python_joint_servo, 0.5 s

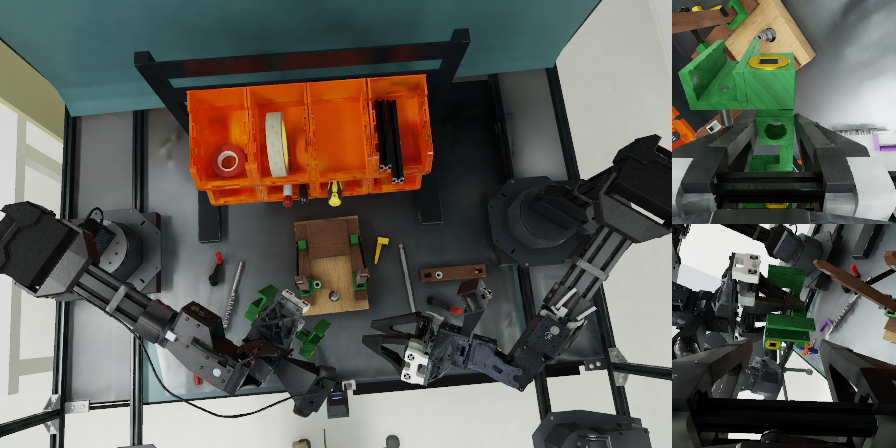R joints 53 2 18 100 -70 -12, -209 -71 304, 35 90 -27, 35 -39 -85, 55. L joints -35 13 -9 22 85 0, -185 75 234, 27 -25 -93, -75 56 -36, 28. Camera -198 -10 1043, 22 -1 -98, -8 -100 0
right.servo_j([0.923, 0.027, 0.317, 1.750, -1.224, -0.210])
right.gripper.move(0.055)
left.servo_j([-0.614, 0.220, -0.165, 0.378, 1.480, 0.000])
left.gripper.move(0.028)

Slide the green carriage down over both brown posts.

right.servo_j([0.917, 0.026, 0.306, 1.741, -1.215, -0.210])
right.gripper.move(0.056)
left.servo_j([-0.609, 0.371, -0.507, 0.508, 1.593, -0.625])
left.gripper.move(0.000)
